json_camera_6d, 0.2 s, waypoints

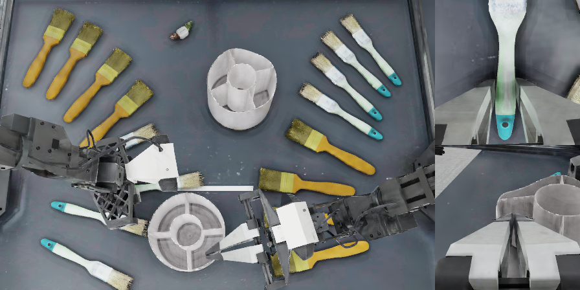R -7 169 690, -96 29 5, -26 -93 27, 0. L -166 82 818, 13 25 96, 20 94 -27, 17. Camera 822, 0 -28 -96
{"right": {"position": [-0.007, 0.169, 0.690], "rotation": [-0.122, -0.242, -0.963, -0.263, -0.927, 0.266], "gripper": 0.000}, "left": {"position": [-0.166, 0.082, 0.818], "rotation": [0.971, -0.226, -0.072, 0.199, 0.941, -0.274], "gripper": 0.017}}

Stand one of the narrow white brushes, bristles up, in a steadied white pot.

{"right": {"position": [0.003, 0.174, 0.717], "rotation": [-0.200, -0.222, -0.954, -0.262, -0.926, 0.270], "gripper": 0.000}, "left": {"position": [-0.174, 0.080, 0.814], "rotation": [0.972, -0.225, -0.070, 0.198, 0.941, -0.273], "gripper": 0.000}}
